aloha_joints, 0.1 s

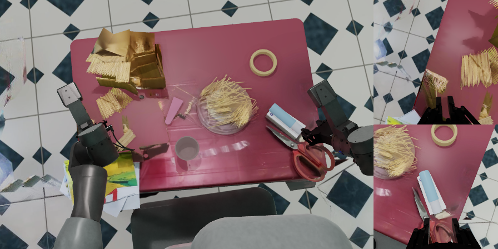R joints -25 40 -5 -111 25 52 6, 315 -286 125, 40 15 -91, 35 -94 0, 37. L joints -1 14 16 -79 -54 41 45, 413 277 37, 40 15 -91, 35 -94 0, 11. Camera 104 65 1286, 22 -3 -97, -14 -99 0
[-0.020, 0.239, 0.286, -1.381, -0.944, 0.709, 0.778, 0.15, -0.432, 0.695, -0.095, -1.932, 0.431, 0.912, 0.111, 0.52]

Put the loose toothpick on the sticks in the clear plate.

[-0.018, 0.249, 0.276, -1.377, -0.948, 0.709, 0.771, 0.14, -0.432, 0.695, -0.095, -1.932, 0.431, 0.912, 0.111, 0.54]
